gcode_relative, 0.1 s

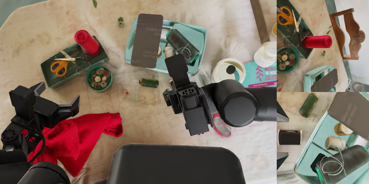R 280 -3 49, 38 17 -91, 38 -92 -1, 55. L 253 321 126, 77 -24 -59, -29 -96 2, 107. Camera 138 -2 864, 15 14 -98, 8 -99 -13

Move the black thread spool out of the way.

T1 G91 G1 X2.6 Y1.2 Z-6.1 A0.0 B0.0 C0.0 S54.8
